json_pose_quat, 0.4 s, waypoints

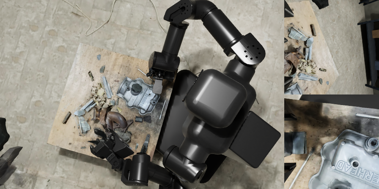R 267 -102 49, -1 3 -100, 93 38 0, 79. L 356 341 273, 78 -19 -59, -25 -97 -2, 105. Camera 224 165 1472, 5 -9 -100, -86 -52 0
{"right": {"position": [0.267, -0.102, 0.049], "rotation": [0.011, -0.557, -0.830, -0.008], "gripper": 0.079}, "left": {"position": [0.356, 0.341, 0.273], "rotation": [0.050, 0.885, -0.118, 0.448], "gripper": 0.105}}

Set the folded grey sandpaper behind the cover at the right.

{"right": {"position": [0.278, -0.116, 0.043], "rotation": [0.001, -0.553, -0.833, -0.004], "gripper": 0.080}}
